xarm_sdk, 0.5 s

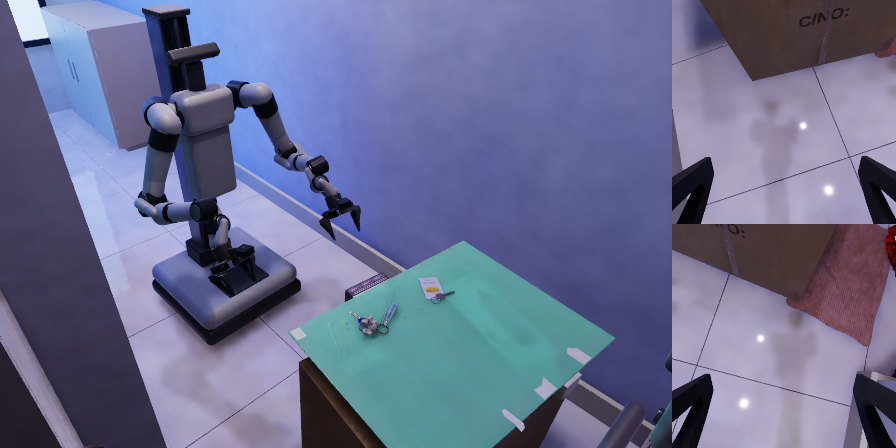R 561 -243 -31, 62 5 -79, 21 -97 10, 89. L 585 165 -33, 64 -14 -75, -34 -93 -11, 90. Base. Camera 1504 -786 907, -59 58 -56, 70 71 0
right.set_servo_cartesian([560.7, -243.4, -31.4, 172.7, -37.5, 16.7])
right.set_gripper_position(839)
left.set_servo_cartesian([585.3, 165.4, -32.8, -171.3, -40.4, -25.8])
left.set_gripper_position(847)
base.move(0.0, 0.0, 0.0)

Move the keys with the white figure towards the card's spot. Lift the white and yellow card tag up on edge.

right.set_servo_cartesian([543.8, -205.8, 51.6, 181.1, -33.0, 20.0])
left.set_servo_cartesian([582.0, 77.2, 43.1, -179.0, -37.9, -34.8])
left.set_gripper_position(845)
